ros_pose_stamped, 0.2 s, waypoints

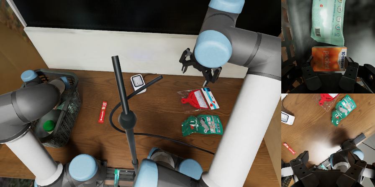R 276 -203 576, 0 0 -100, -66 -75 0, 85. L 426 600 60, -2 -8 -100, -98 19 0, 62. Camera -145 -12 1081, 55 2 -83, 5 -100 1
right_pose: {position: {x: 0.2763, y: -0.2034, z: 0.5764}, orientation: {x: -0.936, y: 0.351, z: -0.001, w: 0.001}}
right_gripper: {position: 0.0849}
left_pose: {position: {x: 0.4262, y: 0.6000, z: 0.0596}, orientation: {x: 0.638, y: -0.769, z: 0.024, w: 0.030}}
left_gripper: {position: 0.0620}

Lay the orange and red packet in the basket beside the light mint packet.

right_pose: {position: {x: 0.2762, y: -0.2032, z: 0.5763}, orientation: {x: -0.936, y: 0.351, z: -0.001, w: 0.001}}
left_pose: {position: {x: 0.4249, y: 0.6009, z: 0.0526}, orientation: {x: 0.638, y: -0.769, z: 0.024, w: 0.031}}
left_gripper: {position: 0.0778}
